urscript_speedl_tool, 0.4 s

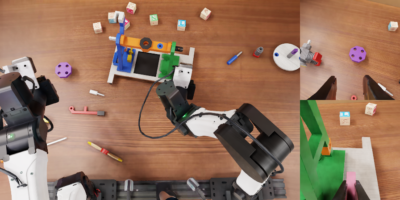R 100 815 351, 15 42 90, 99 -2 -16, 9. L -314 645 255, -25 61 75, 95 0 31, 31. Camera 886, -1 95 30, 100 1 0

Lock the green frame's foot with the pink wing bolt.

speedl(in_tool([-0.003, 0.001, 0.000, -0.06, 0.00, 0.03]), a=5) # right
rq_move(255) # right
speedl(in_tool([0.000, 0.000, 0.000, 0.00, 0.00, 0.00]), a=5) # left
rq_move(169) # left
